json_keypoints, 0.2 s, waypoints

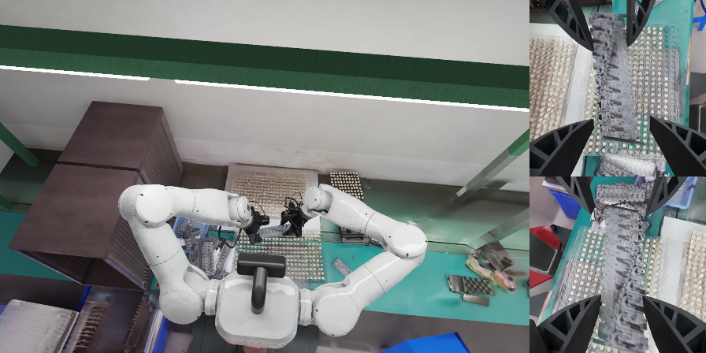R 341 -81 294, -12 45 -89, 97 26 0, 40. L 311 22 307, 12 -35 -93, -99 -15 -7, 66. Camera -166 -7 1457, 54 2 -84, 9 -100 3
{"right": {"points": [355.4, -134.9, 400.3, 312.1, -88.8, 294.0, 370.0, -73.3, 294.1]}, "left": {"points": [296.4, 63.7, 417.9, 268.5, 15.3, 303.4, 353.3, 27.9, 309.6]}}

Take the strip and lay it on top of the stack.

{"right": {"points": [355.2, -135.0, 400.3, 318.1, -87.2, 294.0, 364.0, -74.9, 294.1]}, "left": {"points": [293.8, 75.5, 448.0, 267.0, 27.0, 333.2, 351.6, 39.8, 340.2]}}
